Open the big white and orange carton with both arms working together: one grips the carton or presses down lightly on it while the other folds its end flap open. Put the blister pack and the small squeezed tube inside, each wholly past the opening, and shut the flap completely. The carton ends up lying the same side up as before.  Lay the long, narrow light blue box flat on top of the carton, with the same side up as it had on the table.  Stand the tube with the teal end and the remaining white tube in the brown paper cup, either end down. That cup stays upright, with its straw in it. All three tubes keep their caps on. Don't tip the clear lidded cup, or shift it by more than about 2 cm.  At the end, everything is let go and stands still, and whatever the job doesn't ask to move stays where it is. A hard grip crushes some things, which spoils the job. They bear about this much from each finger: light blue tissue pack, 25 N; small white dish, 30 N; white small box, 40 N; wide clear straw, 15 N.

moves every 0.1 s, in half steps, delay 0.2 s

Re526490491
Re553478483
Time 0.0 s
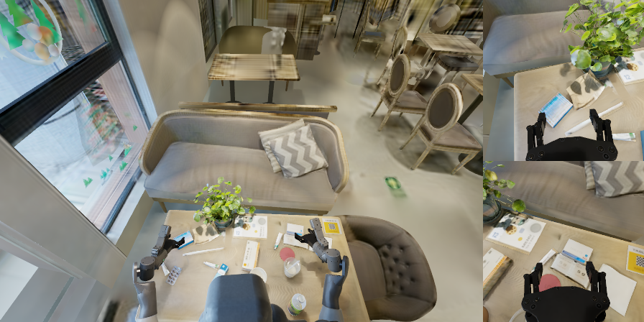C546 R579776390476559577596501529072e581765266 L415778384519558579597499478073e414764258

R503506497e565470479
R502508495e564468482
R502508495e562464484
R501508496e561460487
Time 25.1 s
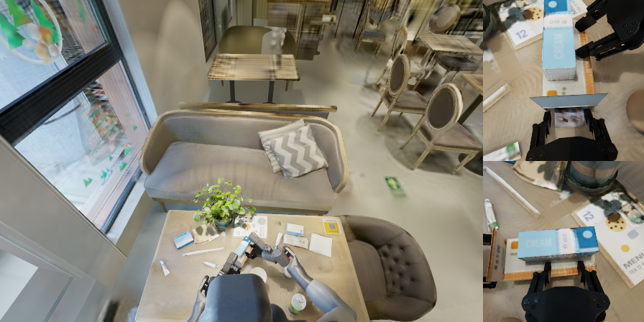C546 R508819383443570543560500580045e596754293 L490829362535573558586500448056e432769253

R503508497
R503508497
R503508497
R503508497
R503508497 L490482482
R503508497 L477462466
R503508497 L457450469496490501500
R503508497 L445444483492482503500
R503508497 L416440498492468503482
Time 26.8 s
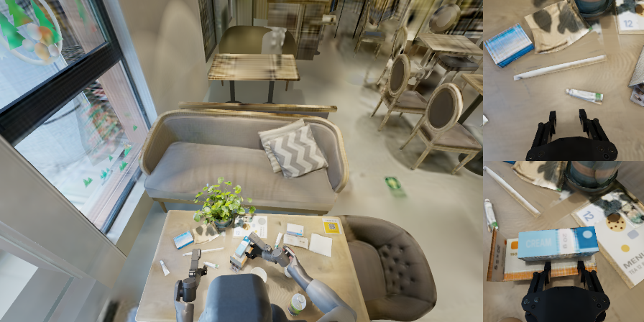C546 R508819383443570543560500580045e596754293 L441813357498579561600500503039e442767239

R503508497 L358506489504454505500
R503508497 L363506491505456502500
R503508497 L370506493507458502500e501510527
R503508497 L399522495508462504500e495508521
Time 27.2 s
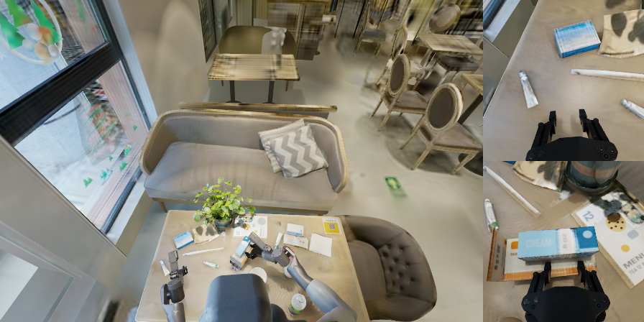C546 R508819383443570543560500580045e596754293 L412815355477578559593501535039e446767241

R503508497 L428538500506468504500
R503508497 L465548502504476501500
R503508497 L485546505504482501500
R503508497 L496528501502490499500e485500499
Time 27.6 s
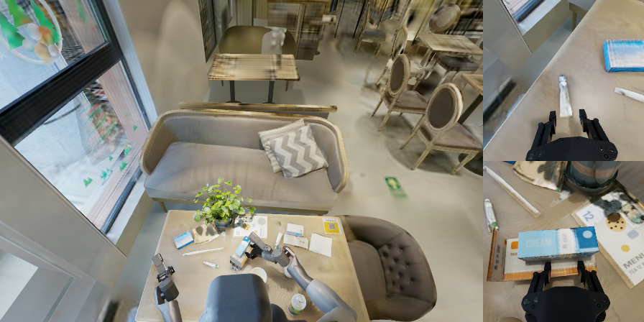C546 R508819383443570543560500580045e596754293 L394820355460574555581501558039e448769245

R503508497 L500510500e476498493
R503508497 L495500498
R503508497 L499502496
R503508497
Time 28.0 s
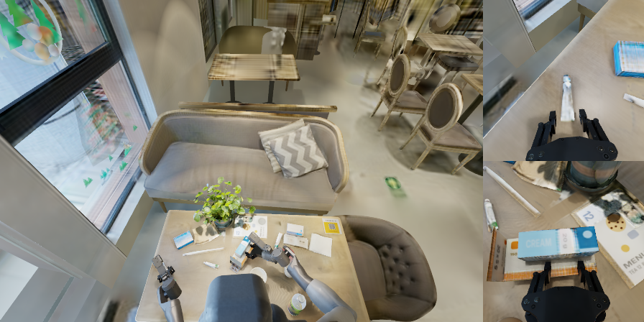C546 R508819383443570543560500580045e596754293 L393824356457573553577499563039e447769246

R503508497
R503508497
R503508497
R503508497
R503508497 L493514515500508500500
R503508497 L485530529500514500500
R503508497 L483532525499508503500
R503508497 L489526517e464500513
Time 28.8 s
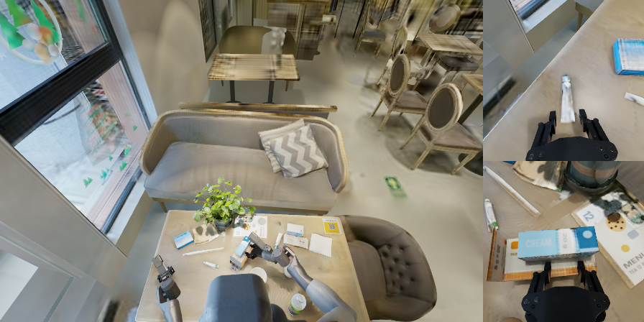C546 R508819383443570543560500580045e596754293 L392826357459573555580500560039e445769247

R503508497 L498516511500500500494e470498504
R503508497 L496506506500500500494
R503508497 L501502504500500500488
R503508497 L499498503500500500488
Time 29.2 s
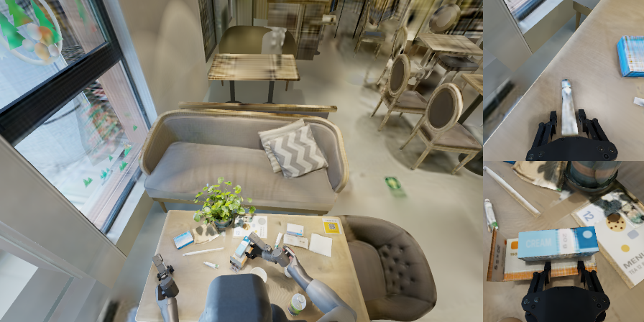C546 R508819383443570543560500580045e596754293 L390831360460573555581501559036e438769248

R503508497 L499498503500500500488
R503508497 L499498503502500499488
R503508497 L501498502502500499488
R503508497 L500500500500500500489
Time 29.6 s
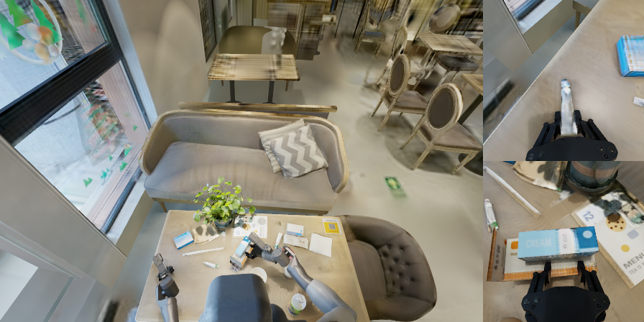C546 R508819383443570543560500580045e596754293 L390831360460573555581501558023e438769248

R503508497 L500500500500500500494
R503508497 L500500500500500500494
R503508497 L504466499500500500494
R503508497 L506430500500500500504
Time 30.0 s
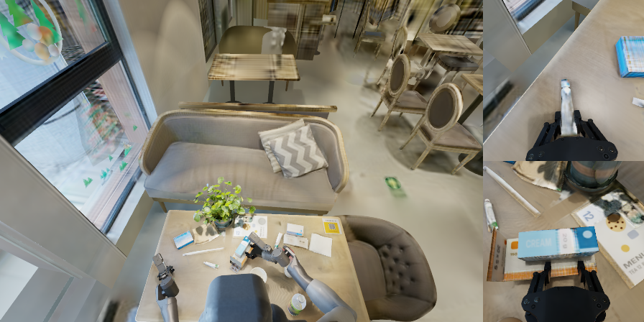C546 R508819383443570543560500580045e596754293 L390831360460573556581500558022e438769248

R503508497 L540428499497514499500
R503508497 L573444496495526498500
R503508497 L609466489492538496500
R503508497 L631478488492546496500e456480460
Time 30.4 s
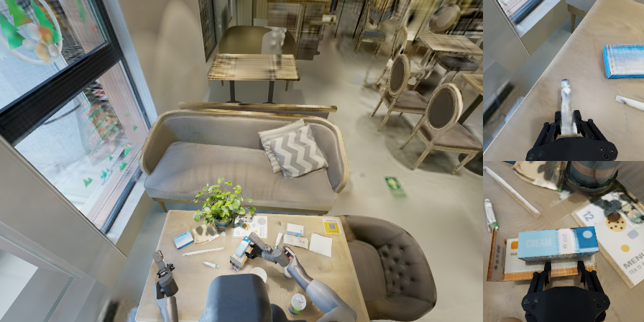C546 R508819383443570543560500580045e596754293 L395820360464574556585501553022e438769246

R503508497 L642488482492550496500e446476462
R503508497 L639492479493550498500
R503508497 L640496476495550498500
R503508497 L639500474497550499500
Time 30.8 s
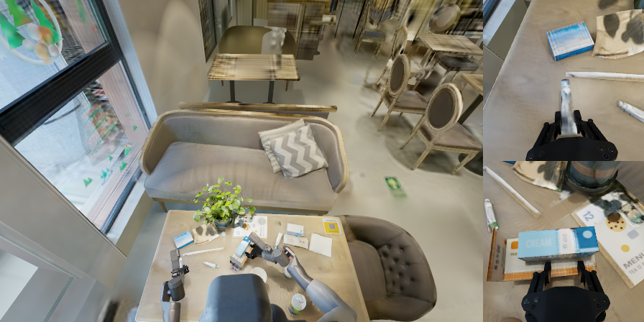C546 R508819383443570543560500580045e596754293 L421815357485578561597501524022e430765239

R503508497 L640506470499550498500
R503508497 L639508468501550497500
R503508497 L637514468506548498500
R503508497 L636518471508548497500
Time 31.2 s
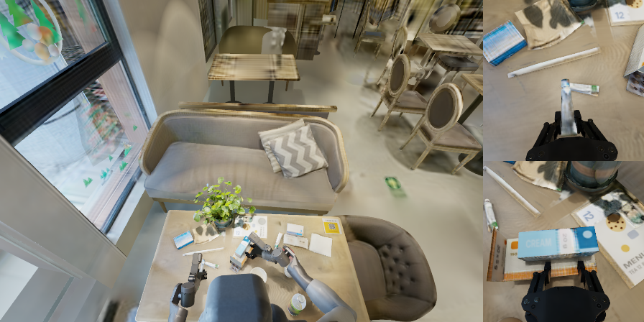C546 R508819383443570543560500580045e596754293 L449815352507579561599500488022e421761238

R503508497 L616540480505546496500e458496543
R503508497 L593556493508542497500
R503508497 L559550500506528500500
R503508497 L540538501504518499500
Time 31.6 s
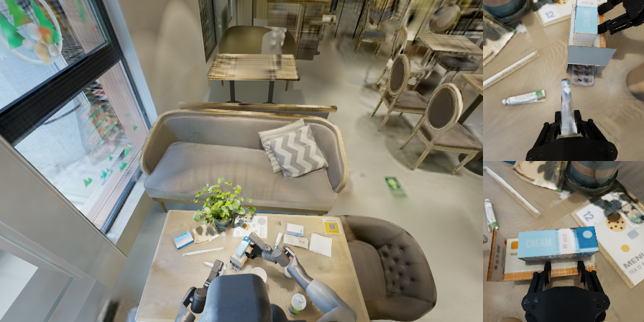C546 R508819383443570543560500580045e596754293 L474821348529575559590499457022e413760243

R503508497 L520518503502510499500
R503508497 L504508501
R503508497
R503508497
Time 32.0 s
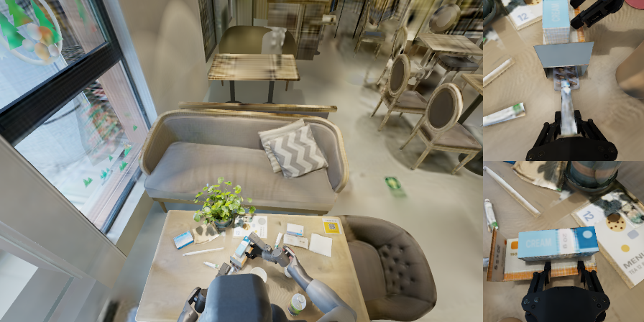C546 R508819383443570543560500580045e596754293 L481827348536573557585500447022e411761248

R503508497
R503508497
R503508497
R503508497
R503508497
R503508497 L512500515500498500500
R503508497 L522502532
R503508497 L530498542
R503508497 L529498545
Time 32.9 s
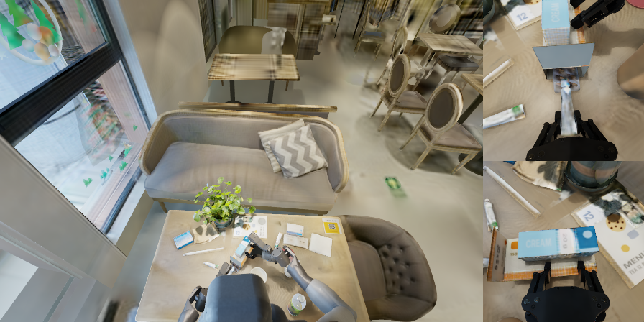C546 R508819383443570543560500580045e596754293 L482828350536574557585500447022e412762250

R503508497 L529500547
R503508497 L529500547
R503508497 L527500539
R503508497 L522498532
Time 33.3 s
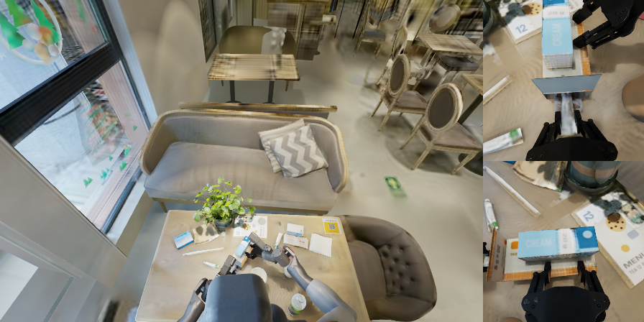C546 R508819383443570543560500580045e596754293 L488828359536574557585500447022e418766257

R503508497 L516498520502500499514
R503508497 L508498510502500499514
R503508497 L505500502500500500510
R503508497
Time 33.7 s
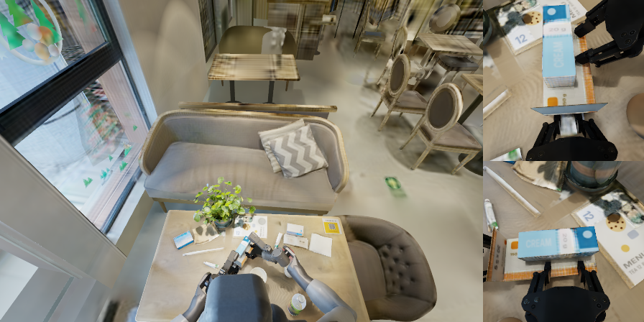C546 R508819383443570543560500580045e596754293 L491828364536573558585500447029e422768262

R503508497
R503508497
R503508497
R503508497
R503508497
R503508497
R503508497 L486492479502500499465
R503508497 L473482459502500499465
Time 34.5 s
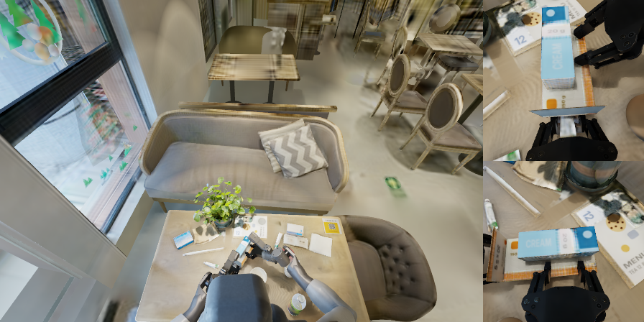C546 R508819383443570543560500580045e596754293 L492828365536573558585500447035e421768262

R503508497 L465494449505500496479
R503508497 L470508451510500492500
R503508497 L478526463506500494500
R503508497 L487534475505500496500
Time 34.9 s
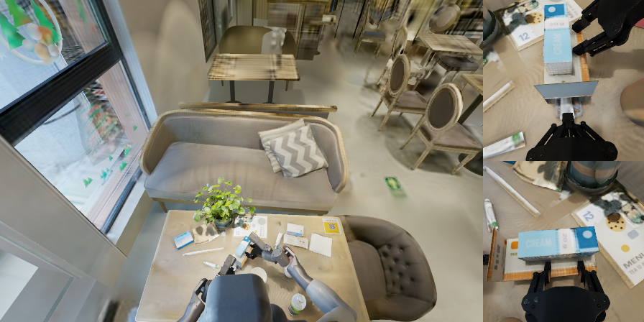C546 R508819383443570543560500580045e596754293 L487826358538570561585501447000e417765255

R503508497 L492522490
R503508497 L497512491
R503508497
R503508497
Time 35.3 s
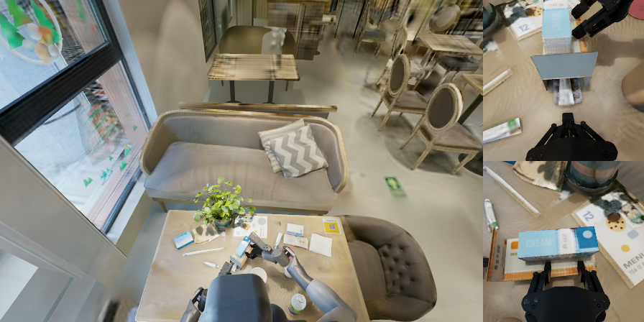C546 R508819383443570543560500580045e596754293 L485830354539567563585500447000e414763250

R503508497
R503508497
R503508497
R503508497
R503508497
R503508497
R503508497 L500504500
R503508497 L500508500
R503508497 L498512501
R503508497 L500512500
R503508497 L501510502
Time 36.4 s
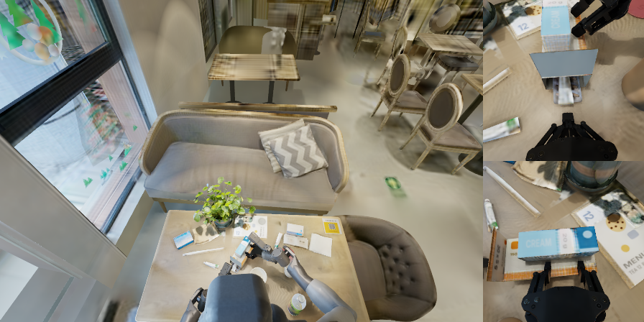C546 R508819383443570543560500580045e596754293 L485831354539567563585500447000e414763250

R503508497 L503508501
R503508497 L503510501
R503508497 L500512500
R503508497 L500500500500500500500
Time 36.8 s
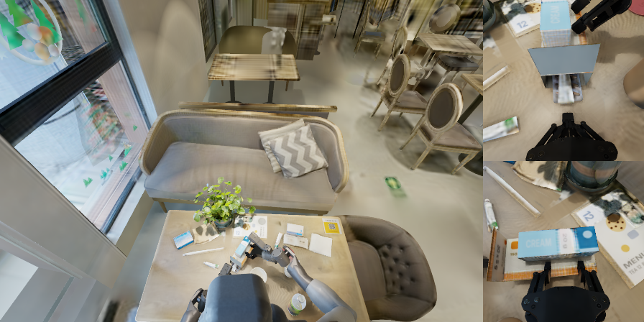C546 R508819383443570543560500580045e596754293 L485833354539566564585500447000e414763250

R503508497 L500500500
R503508497
R503508497
R503508497 L501498504
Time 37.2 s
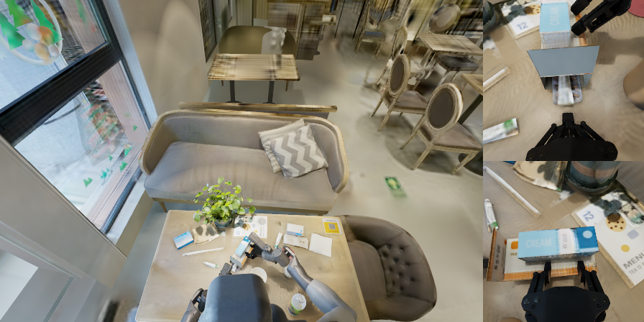C546 R508819383443570543560500580045e596754293 L485833354540566564585500447000e414763251

R503508497 L505496509
R503508497 L513494525507500495500
R503508497 L522496539514500491500
R503508497 L524500543509500495500
R503508497 L525502542
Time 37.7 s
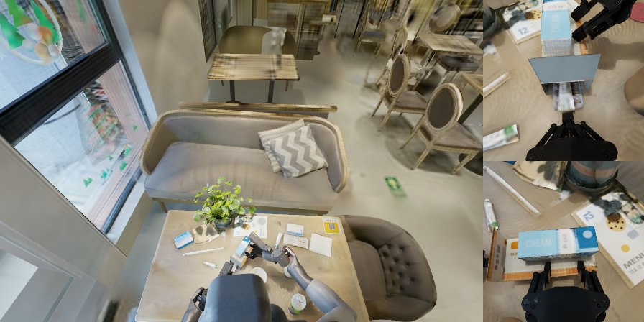C546 R508819383443570543560500580045e596754293 L486832356541564565585500447000e415763252

R503508497 L528498543
R503508497 L527498541
R503508497 L520498531
R503508497 L514498523
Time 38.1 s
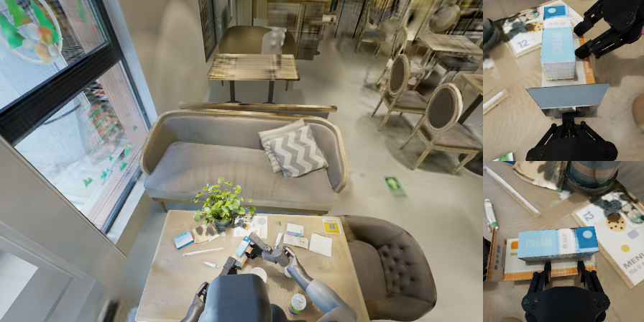C546 R508819383443570543560500580045e596754293 L492832365542561567585500447000e420767258

R502508495 L508502510
R502508495 L504502505
R502508495 L488492479
R501508496 L476486457
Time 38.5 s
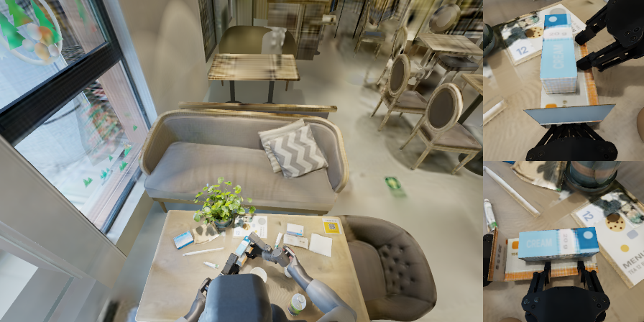C546 R508819383443570543560500580045e596754293 L494832369542561567585500447000e422768260

R501508496 L477492464
R502508495 L475462464
R502508495 L468428456
R501508496 L479450469
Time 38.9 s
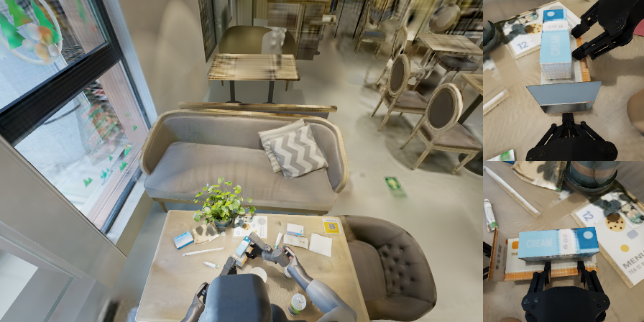C546 R508819383443570543560500580045e596754293 L490829362542561567585500447000e418766256

R501508496 L494486489
R502508495
R502508495
R501508496
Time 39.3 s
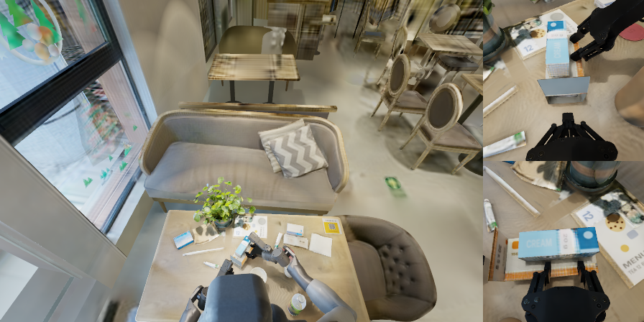C546 R508819383443570543560500580045e596754293 L487821357542561567585500447000e413762251

R501508496
R502508495
R502508495
R501508496
R501508496 L503462508498500501500
R502508495 L507424514496500501500
R502508495 L520406538498502501500
R501508496 L531414551
R501508496 L537444561
R502508495 L540476564
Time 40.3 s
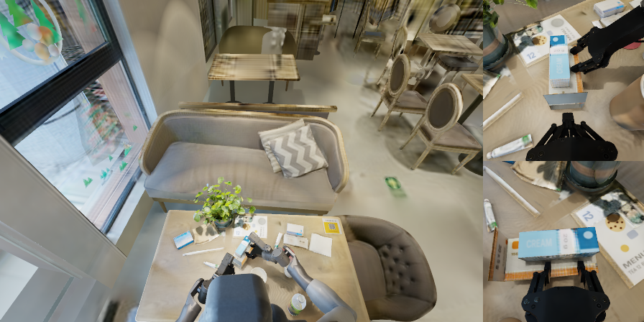C546 R508819383443570543560500580045e596754293 L489810361541565564584499446000e415764254

R502508495 L523514534
R501508496 L506532506
R501508496 L486532471
R502508495 L471524447
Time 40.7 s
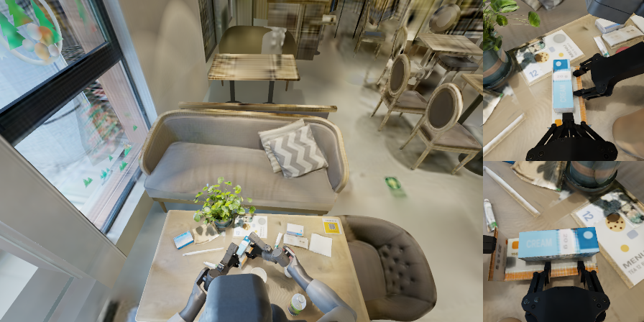C546 R508819383443570543560500580045e596754293 L494806370542563565585500447000e420767263

R502508495 L468532446
R501508496 L473544452
R501508496 L482558468
R502508495 L489568481
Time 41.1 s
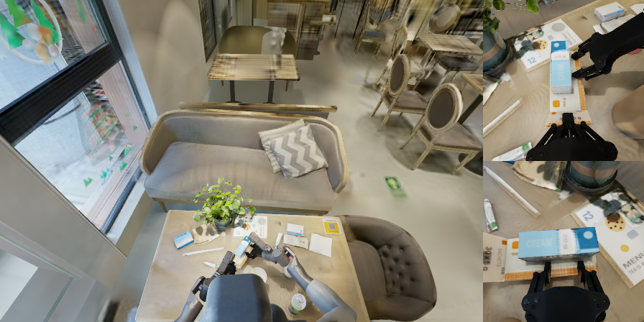C546 R508819383443570543560500580045e596754293 L489813361542563565584500446000e415764255

R502508495 L502566499
R501508496 L514564514e531518517
R501508496 L519538523e533518520
R502508495 L518518521
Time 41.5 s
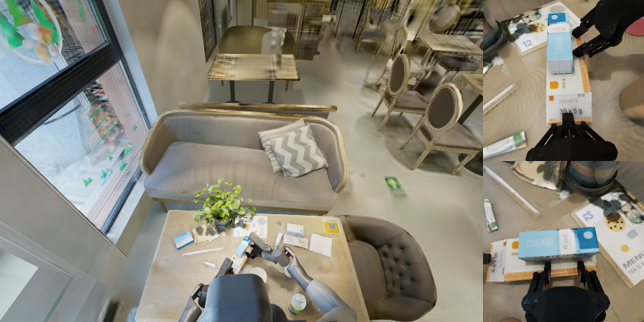C546 R508819383443570543560500580045e596754293 L487826359541564565584500446000e414764253

R502508495 L516506522
R501508496 L516506520
R501508496 L511502513
R502508495 L508498506
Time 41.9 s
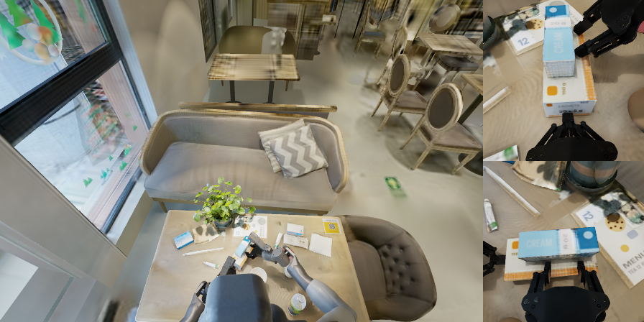C546 R508819383443570543560500580045e596754293 L490830363541564565585500447000e419766256

R502508495 L507496502
R501508496 L505496502
R501508496 L505496502
R502508495 L505498502
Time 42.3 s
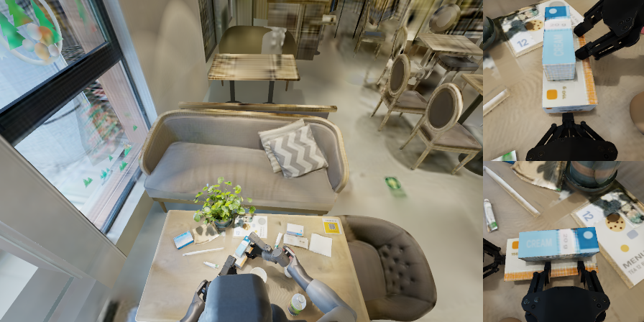C546 R508819383443570543560500580045e596754294 L491831364541564565584500446000e420767257

R502508495 L504498501
R501508496 L504498501
R501508496e515484514 L503498501
R502508495e529464534
R504508494e532454544
R504508494e527450546
R502508495e523448547
R502508495e517448549
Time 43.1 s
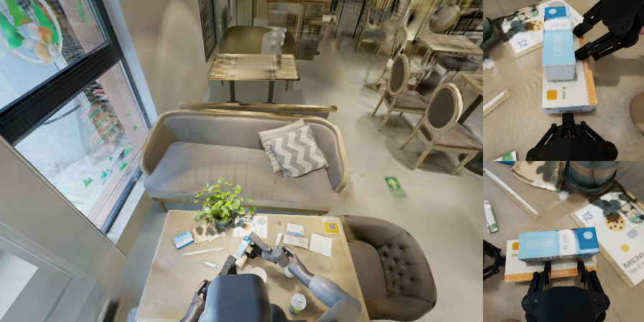C546 R508819383443570543561500580045e600747300 L491831364541564565584500446000e420767257

R502508495e513446548
R504508494e507446549
R504508494e500446549
R502508495e496446548
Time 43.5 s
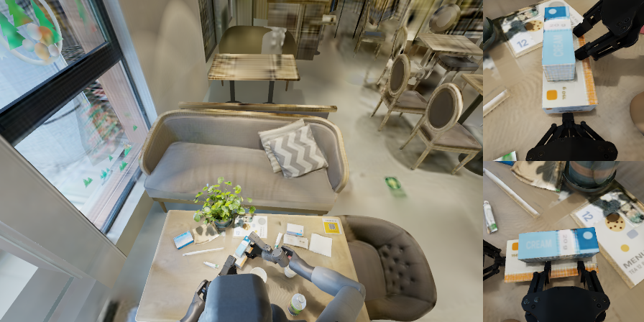C546 R508819383443570543561501580045e604737310 L491831364541564565584500446000e420767257

R502508495e489446548
R502508495e488458538
R502508495
R502508495
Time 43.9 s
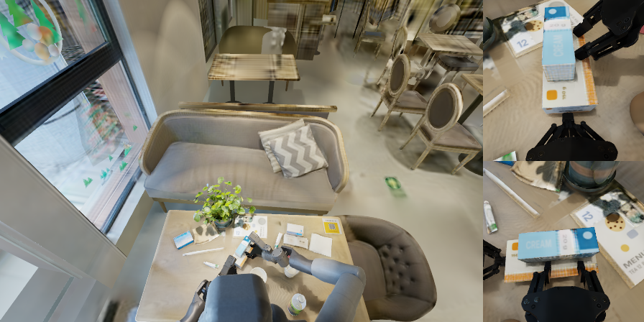C546 R508819383443570543560501580045e603727319 L491831364541564565584500446000e420767257

R504508492
R504508492
R502508493
R502508493
R504508492
R504508494
R514486491500500500500 L485482486500500500524
R525466487 L465466472500500500524
R538466495493518498482 L442474491497518510518
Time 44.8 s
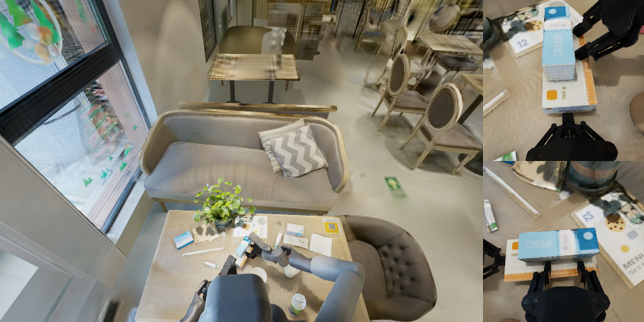C546 R509819382443570543560500580045e603724320 L491830364542563565584500446003e418766258

R544476504483536495482 L436484516496536518500
R552488503477548495489 L415476553502548523500
R559492505477554495500 L406476565502556523500
R565498505481558494500 L391478564505558521500
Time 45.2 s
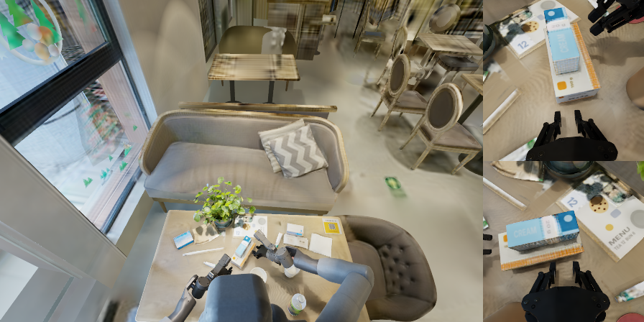C546 R519815382454576545574504567028e608721317 L482825363549568555572503431024e407760262

R565498505483558495500 L390476556506560517500
R565498503486560496500 L386480532505560515500
R566498506490562495500 L383476518508558512500
R555508506494562494500 L387482499507558508500
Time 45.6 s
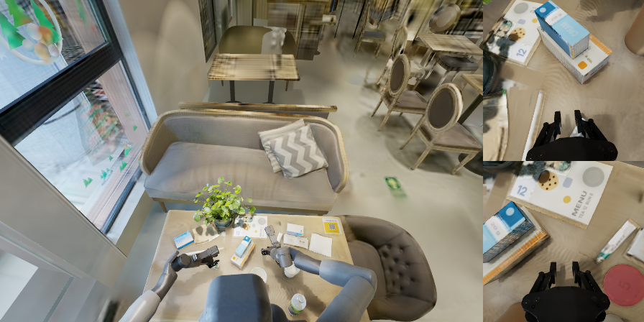C546 R535816383480585548596507528027e610722314 L464820372562573530533511406024e394748280

R544516506496560495500 L395486492508556504500
R527532503501558496500 L428512496506548500500
R517542507502556495500 L460534501506542498500
R497540499501538497500 L490540501505530496500
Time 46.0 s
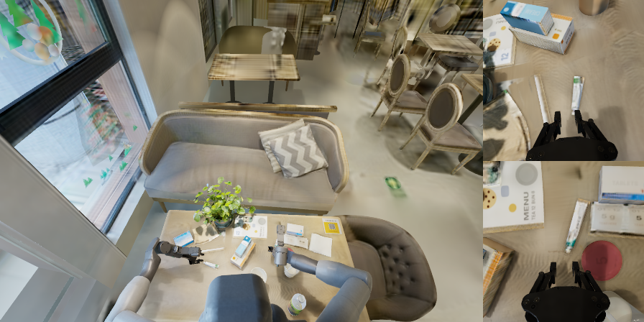C546 R548819384507587548598502481027e607727315 L444817370567574505489517402024e391741290

R494528502501524497500 L498534505504518499500e527496548
R494514502502512499500 L498520501500510500500e510490528
R494502500 L494506502
R496498499e498492507 L496500501
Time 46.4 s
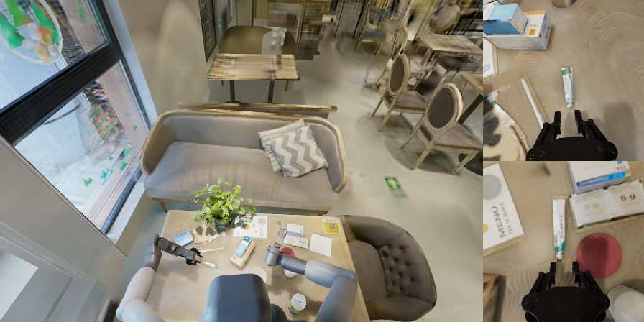C546 R550826385522586545591500457027e599734318 L442824370569572493469521407024e398742300

R496498499e498492507
R495494504
R493494505
R496498501
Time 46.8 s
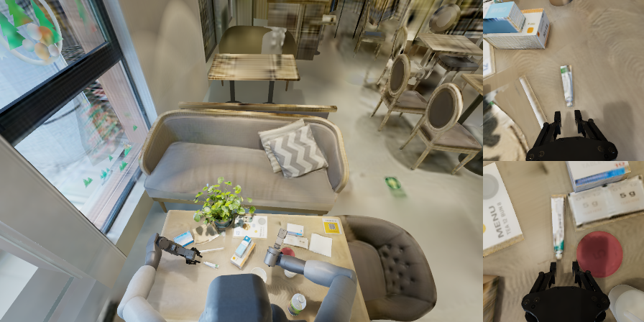C546 R550826385522586545590500456027e598734318 L442824370568573493468521408024e398741302

hold
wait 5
R498516511498504501500 L513514495500498500500
R498530524498506501500 L526528489500496500500
R502530523 L527530486
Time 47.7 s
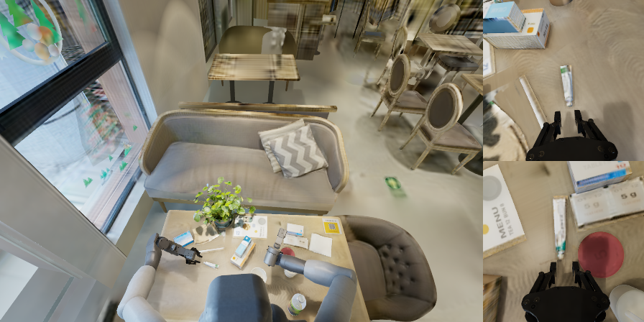C546 R549826385522586545590500456027e597734319 L442824370568573493469521407024e398741301

R506526511 L522524490
R505516502497502499494 L513516495e499492509
R504510499497502499494e494494508 L509516497e497490510
R502506499500500500488e497490510 L499510498501500502494
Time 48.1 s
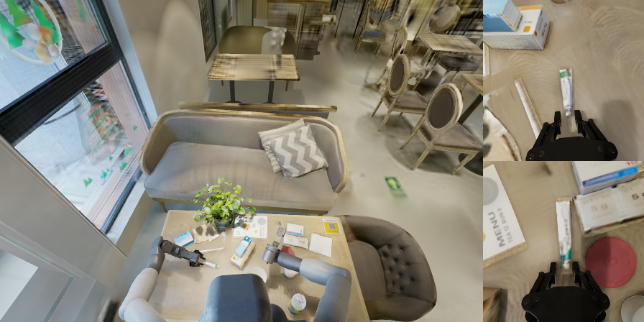C546 R549831389522587545589501454026e594736320 L446829368569572494471521407024e399743301

R504500505502500499488 L503504501500500500494
R505498502500500500490 L502502499500500500488
R504500501499500498493 L502502499500502500490
R504500501499500498493 L503500501500502500492
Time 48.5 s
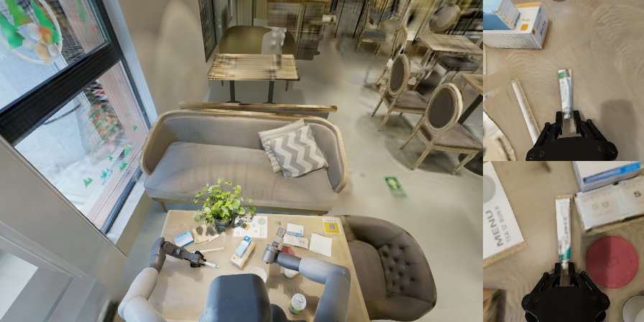C546 R548832389522587544589501454013e593735321 L447831368569572495471521407017e399742302

R503500501500500500495 L502500499500500500494
R502500499500500500504 L502500499500500500495
L500500500500500500495
L498500501500500500504
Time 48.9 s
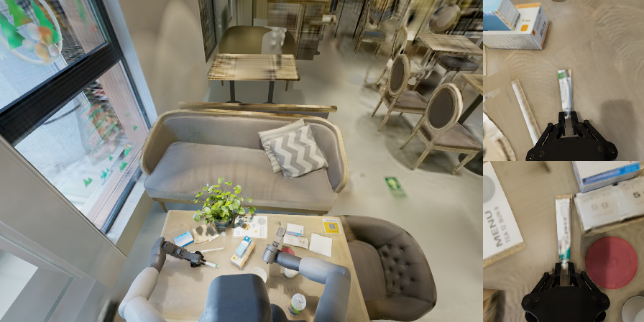C546 R549832389523587544589500454012e593735321 L447831368569572494471521407011e399742302

hold
hold
hold
R499462498
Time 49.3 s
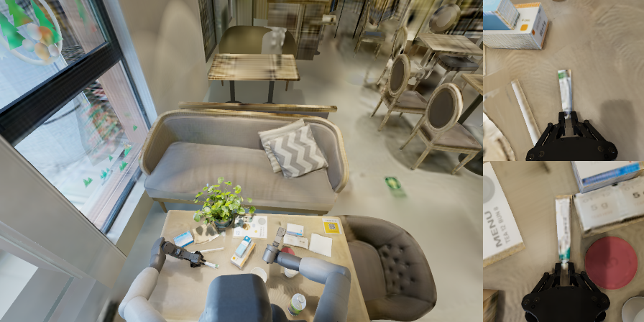C546 R549832389523587544589500454012e594734321 L447831368569572494471521407011e399742302

R498426494
R492406501501476502500
R489406500499450504500
R496414499501428504500
R492422496504414501500e576412463
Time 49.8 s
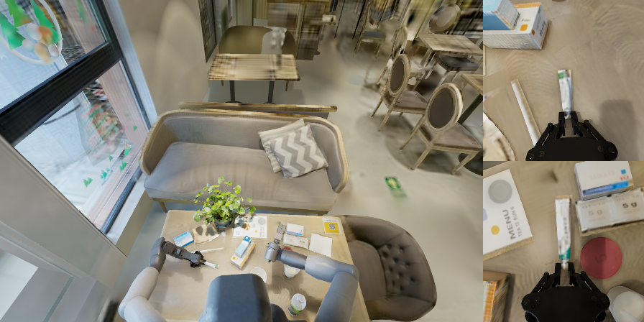C546 R548819387517588545594500466012e601727320 L447831368569572494471521407011e399742302

R494426489506412494500e563418461
R491426486511412488500
R486430484514414486500
R484434478516416484500
